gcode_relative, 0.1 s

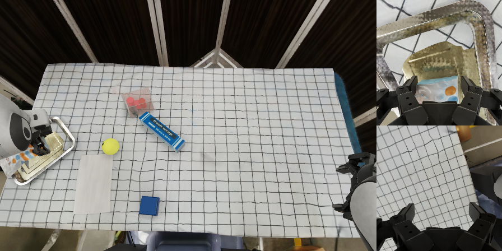R 301 -382 307, 0 0 -100, -95 31 0, 85. L 461 570 29, -6 11 -99, -88 -48 0, 67. Camera 237 -11 849, 37 1 -93, 4 -100 0

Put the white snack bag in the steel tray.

T2 G91 G1 X0.0 Y0.0 Z0.0 A0.0 B0.0 C0.0 S27.0
